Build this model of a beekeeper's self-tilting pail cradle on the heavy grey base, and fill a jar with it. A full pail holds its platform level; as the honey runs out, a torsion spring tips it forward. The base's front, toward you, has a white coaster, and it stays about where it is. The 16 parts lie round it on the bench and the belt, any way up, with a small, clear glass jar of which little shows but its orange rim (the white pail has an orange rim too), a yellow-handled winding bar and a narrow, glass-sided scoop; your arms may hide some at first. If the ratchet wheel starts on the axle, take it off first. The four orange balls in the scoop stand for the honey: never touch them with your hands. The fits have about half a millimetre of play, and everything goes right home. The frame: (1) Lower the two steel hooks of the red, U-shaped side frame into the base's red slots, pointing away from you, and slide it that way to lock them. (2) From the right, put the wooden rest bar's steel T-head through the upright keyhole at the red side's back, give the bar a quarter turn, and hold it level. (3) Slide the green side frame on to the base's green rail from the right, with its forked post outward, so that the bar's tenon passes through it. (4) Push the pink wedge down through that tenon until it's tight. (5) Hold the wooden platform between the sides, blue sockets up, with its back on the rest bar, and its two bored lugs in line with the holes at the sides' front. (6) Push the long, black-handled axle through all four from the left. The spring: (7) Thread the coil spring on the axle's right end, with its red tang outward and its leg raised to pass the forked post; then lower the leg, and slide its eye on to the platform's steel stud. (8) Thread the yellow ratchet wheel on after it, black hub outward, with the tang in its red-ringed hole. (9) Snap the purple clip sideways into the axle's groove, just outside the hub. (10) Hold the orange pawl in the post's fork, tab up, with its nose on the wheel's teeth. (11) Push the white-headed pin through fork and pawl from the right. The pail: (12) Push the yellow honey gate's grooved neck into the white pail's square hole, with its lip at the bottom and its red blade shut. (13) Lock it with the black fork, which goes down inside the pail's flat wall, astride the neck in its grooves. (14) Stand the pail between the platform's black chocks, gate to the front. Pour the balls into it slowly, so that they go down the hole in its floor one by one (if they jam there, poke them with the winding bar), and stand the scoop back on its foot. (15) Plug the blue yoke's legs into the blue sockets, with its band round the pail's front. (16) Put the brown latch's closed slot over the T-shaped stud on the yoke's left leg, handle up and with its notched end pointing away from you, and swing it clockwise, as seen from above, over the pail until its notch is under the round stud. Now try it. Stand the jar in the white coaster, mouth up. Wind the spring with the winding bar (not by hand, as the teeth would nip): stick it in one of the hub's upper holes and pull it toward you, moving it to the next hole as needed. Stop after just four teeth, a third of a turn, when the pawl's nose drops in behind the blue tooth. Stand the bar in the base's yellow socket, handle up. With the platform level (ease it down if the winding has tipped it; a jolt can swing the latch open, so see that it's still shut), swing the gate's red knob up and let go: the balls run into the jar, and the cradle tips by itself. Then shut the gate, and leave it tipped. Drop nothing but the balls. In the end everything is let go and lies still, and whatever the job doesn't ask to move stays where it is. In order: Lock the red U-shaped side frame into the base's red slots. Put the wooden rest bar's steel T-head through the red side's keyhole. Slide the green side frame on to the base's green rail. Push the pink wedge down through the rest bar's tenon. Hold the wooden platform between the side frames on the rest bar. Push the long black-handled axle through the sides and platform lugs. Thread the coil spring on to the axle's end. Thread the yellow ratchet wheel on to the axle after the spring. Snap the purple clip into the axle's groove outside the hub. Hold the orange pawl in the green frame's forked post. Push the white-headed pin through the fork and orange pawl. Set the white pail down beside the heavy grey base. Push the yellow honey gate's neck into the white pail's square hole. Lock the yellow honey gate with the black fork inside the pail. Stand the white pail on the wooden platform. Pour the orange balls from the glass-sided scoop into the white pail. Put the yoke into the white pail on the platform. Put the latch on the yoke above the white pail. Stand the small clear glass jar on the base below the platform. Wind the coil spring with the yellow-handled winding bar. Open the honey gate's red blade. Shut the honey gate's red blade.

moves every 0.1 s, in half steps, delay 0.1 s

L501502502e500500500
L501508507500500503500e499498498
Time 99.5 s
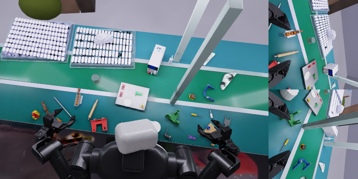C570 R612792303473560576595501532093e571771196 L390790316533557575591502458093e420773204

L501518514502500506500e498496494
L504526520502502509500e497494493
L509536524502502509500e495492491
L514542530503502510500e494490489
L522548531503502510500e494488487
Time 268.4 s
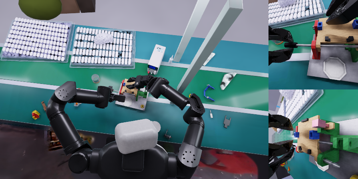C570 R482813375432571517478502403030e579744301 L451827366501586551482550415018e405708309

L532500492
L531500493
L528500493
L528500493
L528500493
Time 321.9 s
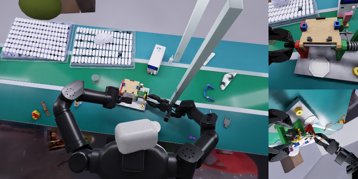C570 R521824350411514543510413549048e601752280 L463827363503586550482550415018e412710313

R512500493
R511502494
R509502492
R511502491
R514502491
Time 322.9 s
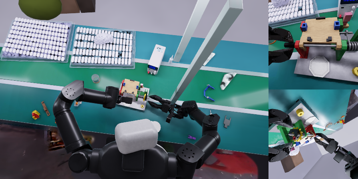C570 R524824349411514543510413549048e603751279 L463827363503586550482550415018e412710313

R505504496
R505504496
R503504495
R502504496
R503502497
R503502497
R503502497
R503502497
R503502497
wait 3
R505504496496500501500e500502497
R518512488490504500500e510504484
R543522480483510498500e525502464
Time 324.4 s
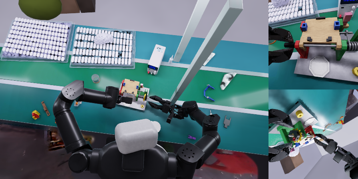C570 R525825347411515543510415551048e604751277 L463827363503586550482550415018e412710313

R564528464475514497500e538498446
R578528450470516498500e546494432
R588524437466514499500e549486424
R597516429465512498500e551476420
R602502425467510494500e553462419
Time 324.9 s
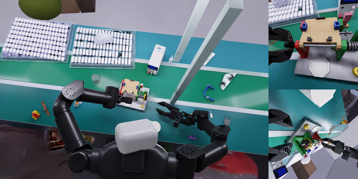C570 R546832333417531546515432572048e615748261 L463827363503586550482550415018e412710313

R598490421469506494500e548452423
R589476423471502495500e541446433
R577470427473498496500e536442445
R565464437479496494500e527442457
R550466447482494494500e522448467
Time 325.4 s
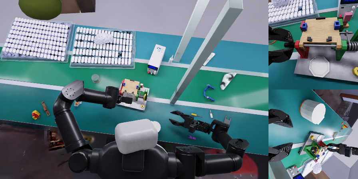C570 R565827316419545537512450586048e624737247 L463827363503586550482550415018e412710313

R534470462486494496500e515460480
R518482478493496498500e508476491
R507492492e502492496
hold
hold
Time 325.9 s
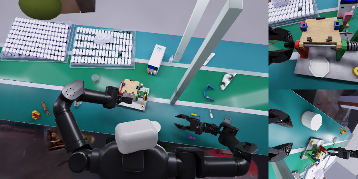C570 R572823308419550530507457590048e627730242 L463827363503586550482550415018e412710313

hold
hold
R510506497497502500500e499504498
R539528481486508499500e498510494
R581556460473516496500e495518491
R613572437464520493500e493524485
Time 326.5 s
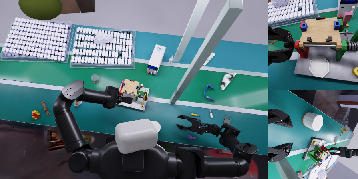C570 R579827305421553530512465593048e627732241 L463827363503586550482550415018e412710313

R636576413457524491500e492526481
R644566401458524490500e491526476
R641550394466522489500e490526475
R627534400471520490500e490524475
R600522411476514489500e492516478
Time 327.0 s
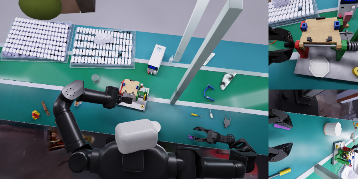C570 R613840282430567525529495596048e625737237 L463827363503586550482550415018e412710313

R562512443485508491500e496508485
R525504477495504497500e498504494
R506502495
hold
hold
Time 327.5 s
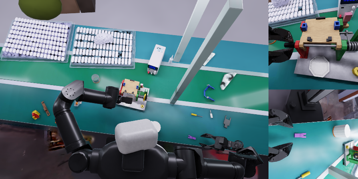C570 R620841275433571523532500595048e624739234 L463827363503586550482550415018e412710313

hold
R494510502500500500482
R485518507500500500482
R479522509500500500486
R484514505500500500495
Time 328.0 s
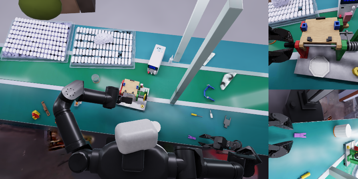C570 R619843276433571523532500595033e624740234 L463827363503586550482550415018e412710313

R484514505
R481518505
R478520508
R483516504
R488512504
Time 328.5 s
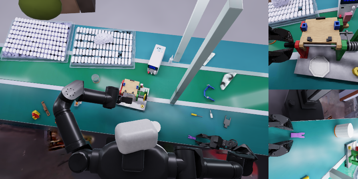C570 R614847277433571523532500595031e623741235 L463827363503586550482550415018e412710313

R490512503
R493508503500500500469
R496504501500500500469
R498502501500500500479
R499502498500500500486
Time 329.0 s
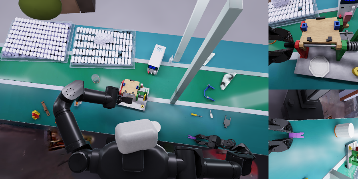C570 R613849278433571523532500595015e623741235 L463827363503586550482550415018e412710313

R499502498500500500486
R499502498500500500486
R499490498
R500478497
R503470497
R502470496
R500470497
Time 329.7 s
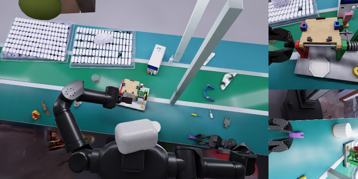C570 R613845278433571523532499595015e625736235 L463827363503586550482550415018e412710313

R500470497
R500474497
R500486497
R500496497
hold
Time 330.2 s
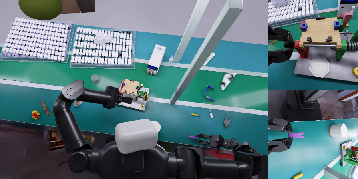C570 R613839278433571523532499595015e627729236 L463827363503586550482550415018e412710313

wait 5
R492500506500502503490e500500500
R469496522502508509490e499504498
R437490546508516519490e497508497
R406480565510524531490e496514495
R384472579506532539490e495518497
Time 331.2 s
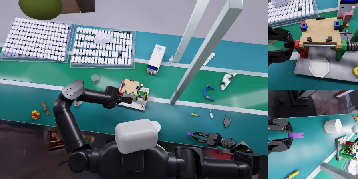C570 R605837285430564531540500591015e627730235 L463827363503586550482550415018e412710313

R371460589504538546490e495518494
R365448591500542554490e494522492
R363440588495544561490e491526492
R365432581488546564490e491526492
R370428569482544566490e491522489
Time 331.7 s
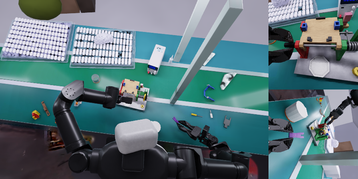C570 R571824309427528562568531566015e625735233 L463827363503586550482550415018e412710313

R376426557474540567490e491522489
R382428544470534568490e491522489
R386424533469528566490e490522490
R391428521468522562490e491522489
R398428511468516556490e491518489
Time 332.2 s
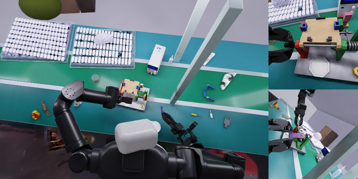C570 R543808320438510578551581530015e623740231 L463827363503586550482550415018e412710313

R410432503472512551490e492516491
R426438498476506543490e494514492
R442454495482502532490e495510494
R469468500491502518490e496508495
R487486500496502508490e497504500
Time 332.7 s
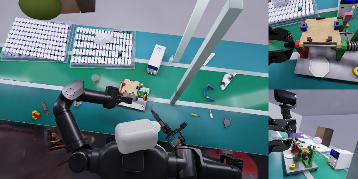C570 R526796319440506580523597510015e622743229 L463827363503586550482550415018e412710313

R497496503
hold
R500496503
hold
R499508511496502501490e496508498
R494536531484506505490e482530491
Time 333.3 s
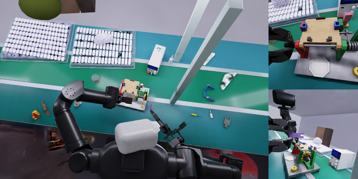C570 R526796320441507580522597507015e620746228 L463827363503586550482550415018e412710313

R488562556468514511490e465556482
R487578570455518518490e449574472
R484570569452518526490e435578465
R491558562451516529490e429574463
R493538549457514530490e430562464
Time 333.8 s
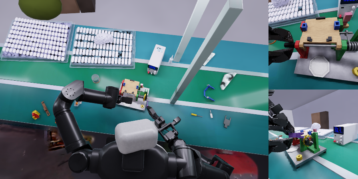C570 R520813331446528579506595470015e611758223 L463827363503586550482550415018e412710313

R503520539469512525490e440546471
R506508523483508517490e461528483
R509502514493504508490e484512493
R509504508
R509504505
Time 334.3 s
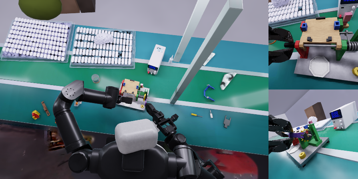C570 R519817336444535575489587452015e600766218 L463827363503586550482550415018e412710313

R509506505
R509506505
R509504505
R509504505
R509504505
R509504505
R508504507
R508504507
R509504505
R509504505
R509504505
R511504504500504500490
R514502504498506501490
R517502505497506503490
R514502504
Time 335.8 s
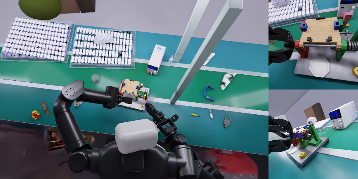C570 R519817336445534576487586451015e600766218 L463827363503586550482550415018e412710313

R512504508
R512506511
R513508513
R514510514
R515510516
